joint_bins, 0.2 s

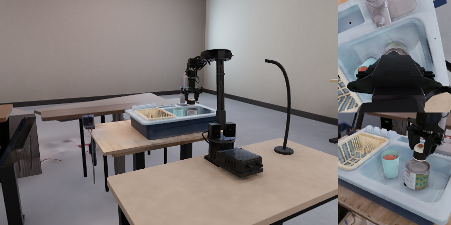R joints -14 7 0 0 79 7, 333 -83 108, 2 0 -100, -37 -93 -1, 33. Camera -678 559 326, 86 -45 -23, -46 -89 0

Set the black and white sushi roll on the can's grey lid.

128 127 138 128 119 127 137
